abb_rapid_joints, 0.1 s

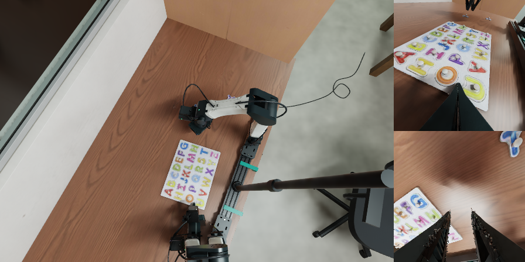R joints 13 95 56 -47 0 37, 279 -193 67, 7 0 -100, -40 -91 -2, 36. L joints 26 94 8 -12 62 88, 155 165 19, 34 -81 -47, -88 -45 13, 0. Camera 166 119 1115, 11 -27 -96, -92 -39 0
T_ROB_R: MoveAbsJ [12.6,94.9,56.2,-47.5,-0.1,36.5], vmax, fine, tool0;
T_ROB_R: g_MoveTo 36.3;
T_ROB_L: MoveAbsJ [25.8,93.8,8.4,-11.6,61.9,88.5], vmax, fine, tool0;
T_ROB_L: g_MoveTo 0.0;

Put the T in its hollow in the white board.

T_ROB_R: MoveAbsJ [5.4,96.6,59.4,-45.6,-0.3,20.5], vmax, fine, tool0;
T_ROB_R: g_MoveTo 36.6;
T_ROB_L: MoveAbsJ [25.6,94.0,8.4,-11.2,54.9,88.1], vmax, fine, tool0;
